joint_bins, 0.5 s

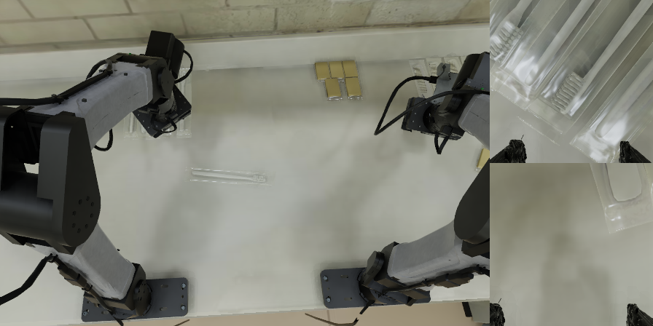R joints -28 95 52 -19 -4 -9, 338 -393 58, 44 -16 -88, -31 -95 1, 62. L joints -13 105 70 -43 -11 -49, 370 177 60, 24 14 -96, 59 -81 3, 47. Camera -12 7 702, 39 0 -92, -5 -100 -2

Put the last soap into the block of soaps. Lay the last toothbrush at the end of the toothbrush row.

86 124 124 125 117 106 168 104 125 129 104 130 55 129
